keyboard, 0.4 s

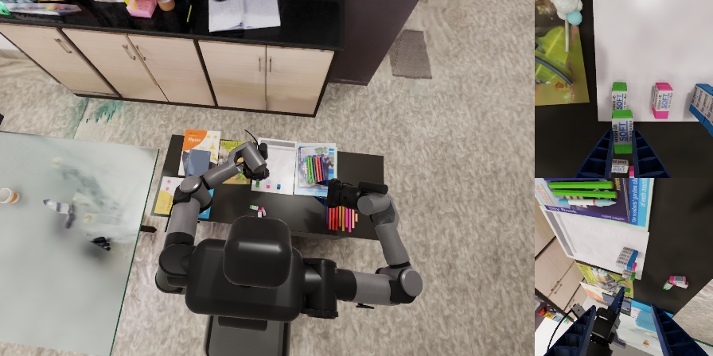R 230 1045 269, -56 75 36, -9 38 -92, 54. L -37 1182 359, 4 100 -1, 100 -4 -5, 16. Camera 1266, 1 95 30, 100 -1 0

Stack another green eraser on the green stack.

L> a1 f3 w2 e2 j1 x14
